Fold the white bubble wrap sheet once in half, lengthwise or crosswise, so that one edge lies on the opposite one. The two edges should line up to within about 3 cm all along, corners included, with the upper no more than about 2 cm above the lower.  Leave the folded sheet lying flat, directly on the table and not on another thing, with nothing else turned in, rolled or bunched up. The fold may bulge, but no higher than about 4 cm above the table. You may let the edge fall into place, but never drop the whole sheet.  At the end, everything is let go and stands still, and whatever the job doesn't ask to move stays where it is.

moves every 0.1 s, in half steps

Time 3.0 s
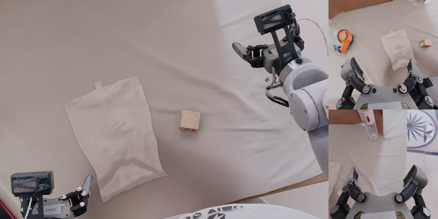C579 R546727337470558576593501537127e595693214 L441724258493558581600499509126e446654134

L506514525496510505489
L511528553490520509489
L507516545495516507493
L506516547497518509485
L512530553490524511486
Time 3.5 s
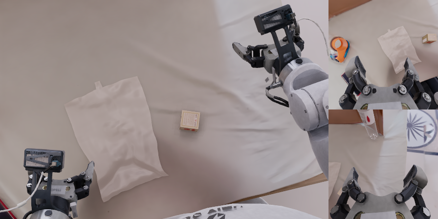C579 R546727337470558576593501537127e595693214 L443730267500563577600506494107e439663144

L509522552492520510491
L507522556494522511484
L510534559490528511486
L506522549492520510491
L506522549492520510485
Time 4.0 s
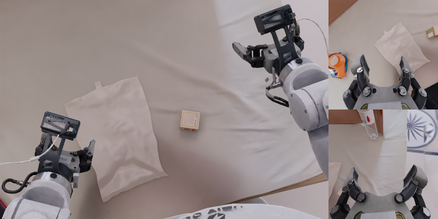C579 R546727337470558576593501537127e595693214 L445737280510570571596513474086e431672159

L512534553489528513486
L504522542494518511491
L504522542494520511484
L508536548486530514486
L504538559486532516478
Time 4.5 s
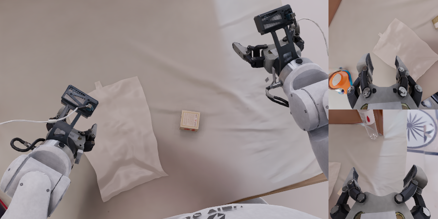C579 R546727337470558576593501537127e595693214 L447745292517578560585519451060e426677177

L505536557488532517485
L507536551488532517477
L509536550488532515484
L506536547486532514489
L506534541486530514500
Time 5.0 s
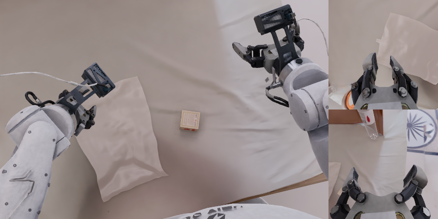C579 R546727337470558576593501537127e595693214 L449754303522587544564522426033e424679199

L503520527493518508500
L505516521495516507500
L504522518492518510500
L506518519493518508500
L503512516495512507500
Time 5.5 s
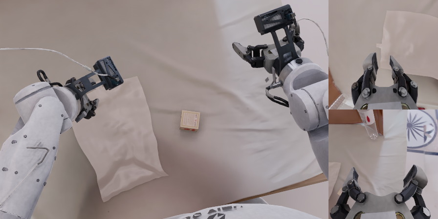C579 R546727337470558576593501537127e595693214 L450759308522591536551521416033e425677210

L500512511495510507500
L505512508494510504500e490484535
L504510508497510503500e488482534
L495510509498510506500
L495510507495508507500
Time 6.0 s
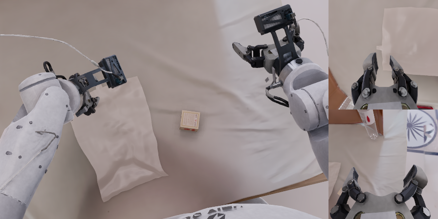C579 R546727337470558576593501537127e595693214 L450762310520593530542520411033e424674218

L502508507496508505500
L504506506497508503500
L499504502e492488516
Le490490509
L496500501
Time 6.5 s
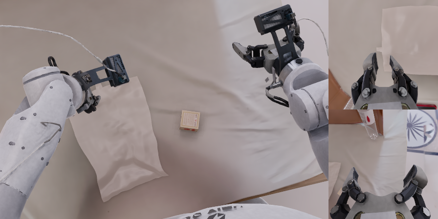C579 R546727337470558576593501537127e595693214 L451763311520594528538519409033e424672222

hold
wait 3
L499512502
L501522503
L506522500
L506516500
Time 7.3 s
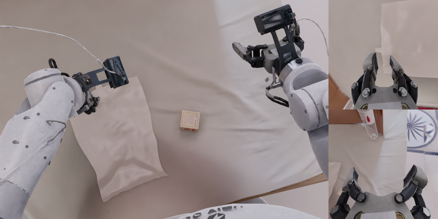C579 R546727337470558576593501537127e595693214 L450767311520594528538519409033e425672223

L504512501
L504512501
L506512502e498492512
L506508502e494492511
L500506500500502500487
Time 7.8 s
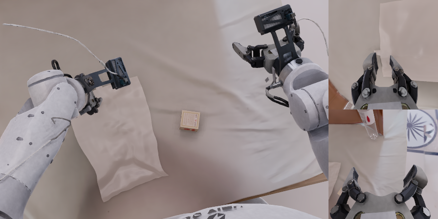C579 R546727337470558576593501537127e595693214 L451769311520594528538519409033e425672225

L498508499500500500487
L498506499500500500472
L502502501500500500479
L504502501500500500491
L506500502502500501493
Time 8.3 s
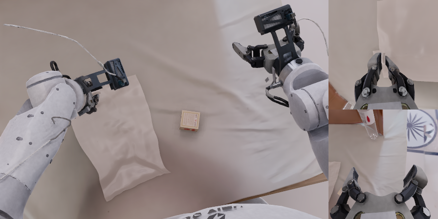C579 R546727337470558576593501537127e595693214 L450770311520594528538519410008e426671225

L506500502502500501493
L504500499500502500493
L501502496
hold
hold
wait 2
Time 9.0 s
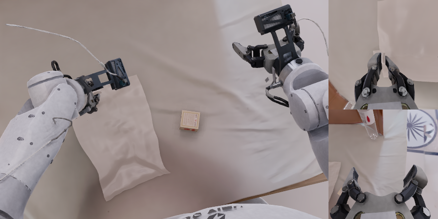C579 R546727337470558576593501537127e595693214 L451770311520594528538519409008e426671225

L501476496
L502452494
L507422481
L512404468503502499493
L520406450
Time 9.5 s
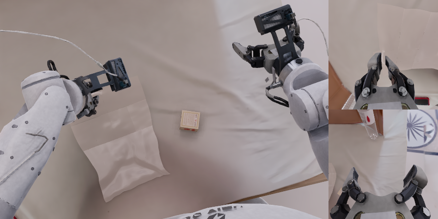C579 R546727337470558576593501537127e595693214 L453754306520594528537519409008e418671216

L525414437504504499493
L527440433e455480448
L525458437502504501493e460478458
L521468435501506503493
L525480432502506501493
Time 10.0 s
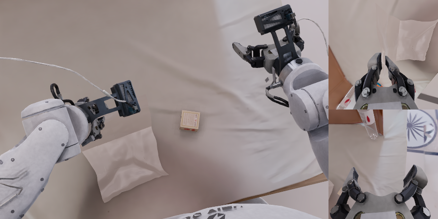C579 R546727337470558576593501537127e595693214 L459741290520593530535522409008e409667203

L523490430
L522494427500504500493
L524504428500506500493
L524514428
L525520426498504499493
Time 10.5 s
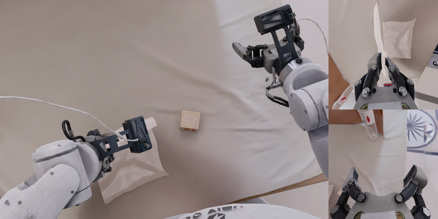C579 R546727337470558576593501537127e595693214 L464741275520593530532523408008e406665193

L523528432500504500493
L521538435500504500493
L521542435
L517550442498504499493
L513552452
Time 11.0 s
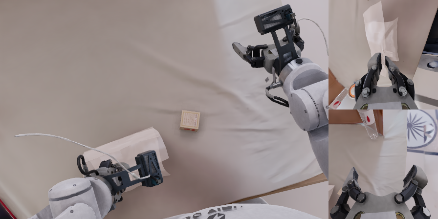C579 R546727337470558576593501537127e595693214 L470751259522593531529524407008e406665185

L508548460e516512478
L511538470e517512483
L508534479500500500493
L503528486
L502524488
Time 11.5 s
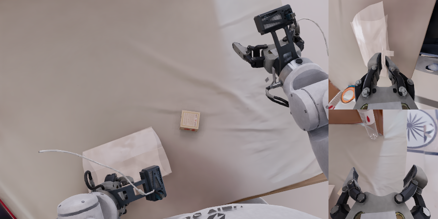C579 R546727337470558576593501537127e595693214 L471759254522593531528524407008e409667182

L503520492
L502516494
L502514494
L502512494
L502512494
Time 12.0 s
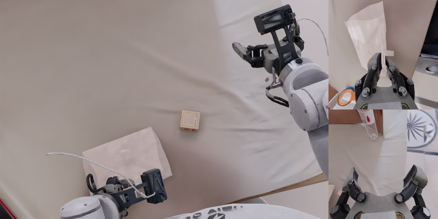C579 R546727337470558576593501537127e595693214 L472763252521593530528524407008e410668182

L501512496
L501510496
L503504499
hold
hold
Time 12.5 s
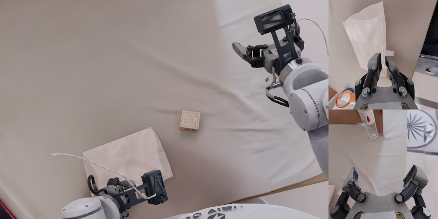C579 R546727337470558576593501537127e595693214 L472765252522593530528524407008e411668182

hold
hold
L500500500500500500529
L498500499499500502529
L498500499499500502522
L502500501500502500506
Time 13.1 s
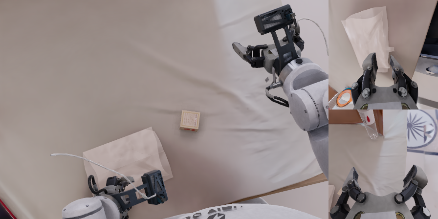C579 R546727337470558576593501537127e595693214 L472765251521593530528524407035e411668182

hold
hold
hold
L494480504500500500508
L491460507500500500508
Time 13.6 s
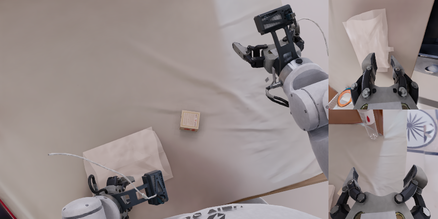C579 R546727337470558576593501537127e595693214 L472763252522593530527523407041e409667182

L474438512502500501516
L462428512502500501512
L449430511502500501513
L444434507500500500507
L447448504
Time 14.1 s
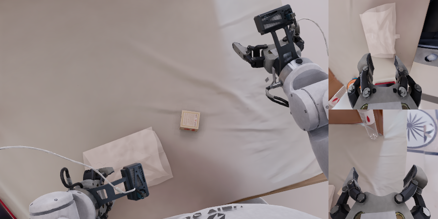C579 R546727337470558576593501537127e595693214 L461746254522593530528523407059e400657181

L456458503
L475480499
L490494498
hold
hold
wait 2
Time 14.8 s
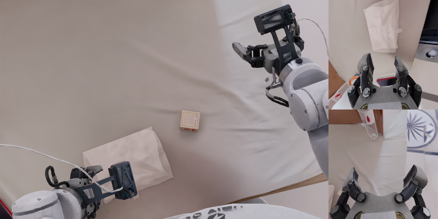C579 R546727337470558576593501537127e595693214 L457742254521593530528524407060e397652180

hold
hold
hold
hold
hold
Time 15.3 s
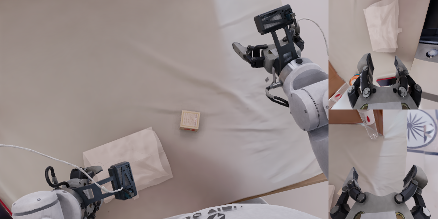C579 R546727337470558576593501537127e595693214 L457742254521593530528524407060e397652180

hold
hold
hold
hold
hold
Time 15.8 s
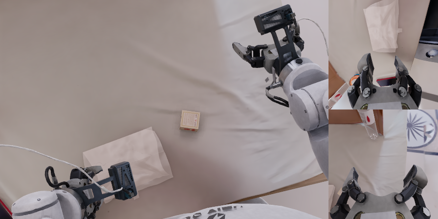C579 R546727337470558576593501537127e595693214 L457742254521593530528524407060e397652180

hold
hold
hold
hold
hold
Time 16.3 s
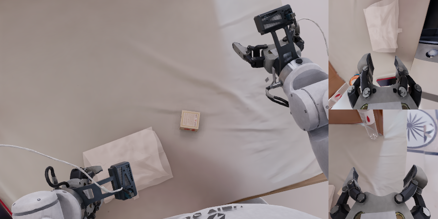C579 R546727337470558576593501537127e595693214 L457742254521593530528524407060e397652180

done
